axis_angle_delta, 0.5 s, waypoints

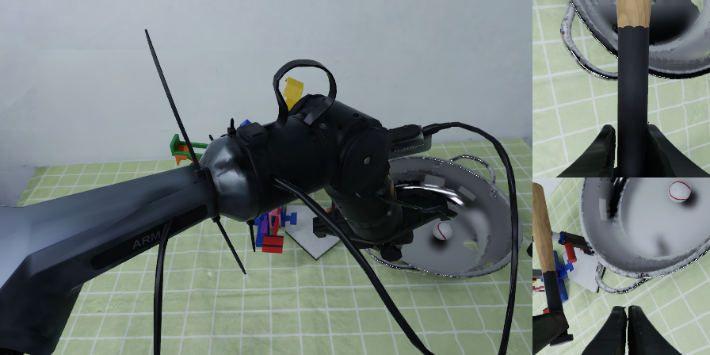R 196 -253 245, 67 23 -71, -39 -70 -60, 0. L 256 -120 186, 19 -41 -89, -15 -91 38, 15. Camera 13 14 547, 71 4 -70, 0 -100 -7

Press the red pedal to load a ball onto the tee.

right position: 0.0 0.0 0.0
left position: -0.2 0.1 0.0; rotation: -0.89 0.45 -0.09 0.4; gripper: 0.0
